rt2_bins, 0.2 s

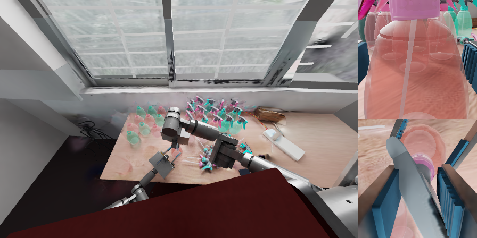R 319 -49 169, 1 0 -100, 43 90 0, 26. L 315 -40 93, 57 -82 1, -82 -57 -1, 67. Base. Head -11 51. Camera 60 -15 754, 61 -12 -78, -20 -98 0

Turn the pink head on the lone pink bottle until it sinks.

0 128 128 128 128 128 127 177 128 128 129 127 126 128 48 128 128 128 128 128
